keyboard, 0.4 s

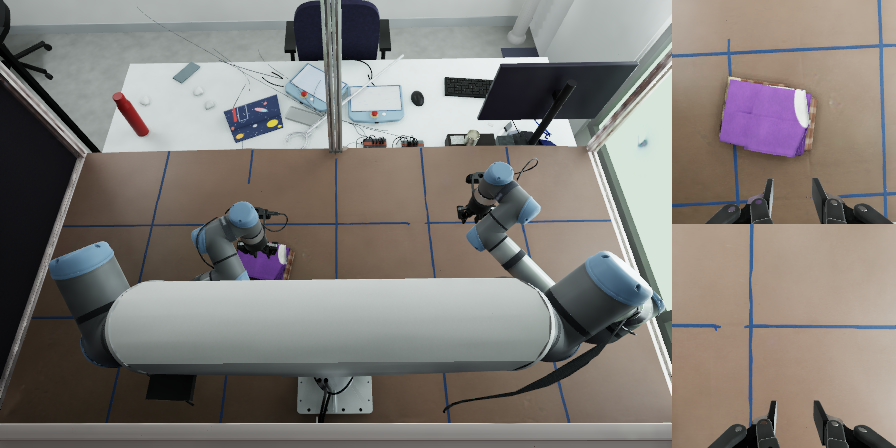R 469 1324 664, 0 100 0, 100 0 0, 43. L -286 1309 526, 0 100 0, 100 0 -6, 44. Camera 1544, -2 90 44, 100 2 0

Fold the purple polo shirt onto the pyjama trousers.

esc
